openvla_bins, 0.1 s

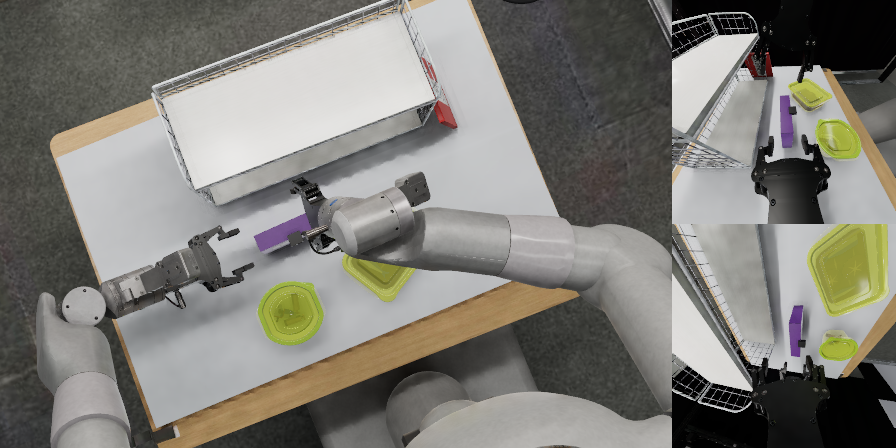R -43 -15 1196, -33 -5 94, 34 93 17, 70. L -158 44 1258, 81 -32 49, 41 91 -7, 52. Camera 1378, 0 -8 -100

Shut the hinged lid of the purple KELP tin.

done
